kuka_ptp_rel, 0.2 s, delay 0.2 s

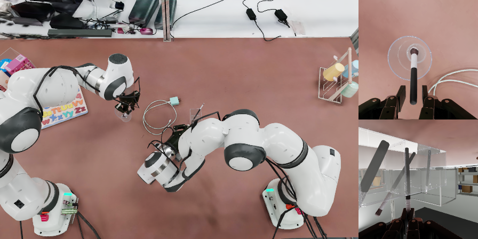R joints 62 55 22 -95 -72 64 -23, 324 -116 117, 74 -67 -6, 68 74 0, 7. L joints -47 14 6 -127 -6 134 -79, 406 196 129, -11 4 -99, 70 -70 -10, 32. Camera -167 -20 1220, 43 -2 -90, -3 -100 1

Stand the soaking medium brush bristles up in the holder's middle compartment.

R: GRIP(0.3)
L: PTP_REL {A1 0.04, A2 0.09, A3 -0.01, A4 0.09, A5 0.01, A6 -0.01, A7 0.01}
L: GRIP(30.9)
